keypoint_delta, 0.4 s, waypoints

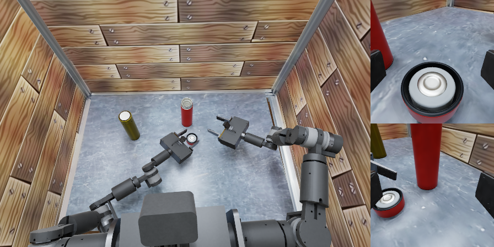R 146 986 543, -80 27 54, 56 -1 83, 85. L 20 1057 502, 68 31 66, 69 1 -72, 86. Camera 1117, -1 87 49, 100 1 0

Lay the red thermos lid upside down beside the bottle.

R500499502496498495501498503 L498492498497500503503499497
